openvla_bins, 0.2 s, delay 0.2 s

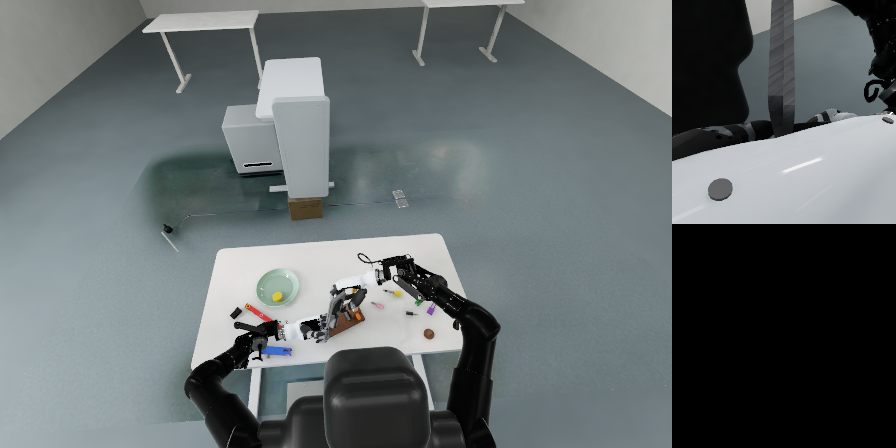R 9 274 914, -52 80 -30, -81 -35 46, 8, tips -26 122 183, -32 157 204, -38 125 157, -59 130 148, -79 136 140. L -27 353 961, 67 -10 -74, 70 -25 67, 45, tips 9 110 197, 11 187 203, 23 127 151, 45 133 146, 66 138 140. Camera 1238, -2 -65 -76

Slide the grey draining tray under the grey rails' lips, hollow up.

128 125 126 128 128 128 0 128 128 128 128 128 128 128 128 128 128 128 128 128 128 128 128 127 128 128 128 128 138 128 128 128 128 128 128 128 128 128 128 128 128 128 128 128
